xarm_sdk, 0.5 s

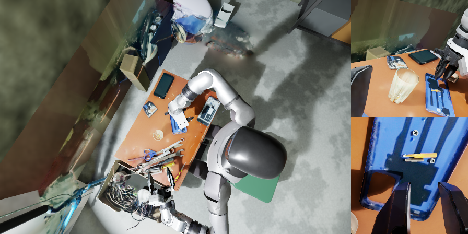R 262 -84 47, 2 -1 -100, 58 82 1, 20. L 201 193 191, 65 -76 -1, -71 -62 34, 77. Camera 173 94 933, 9 -19 -98, -90 -44 0
right.set_servo_cartesian([262.1, -83.6, 46.5, 179.7, 1.3, 144.7])
right.set_gripper_position(209)
left.set_servo_cartesian([201.0, 193.0, 190.9, 91.0, -69.9, 39.9])
left.set_gripper_position(809)

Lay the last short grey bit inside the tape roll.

right.set_servo_cartesian([252.3, -87.6, 39.8, 180.7, -0.2, 146.2])
right.set_gripper_position(215)
left.set_servo_cartesian([201.2, 193.1, 190.8, 91.0, -69.9, 39.8])
left.set_gripper_position(816)
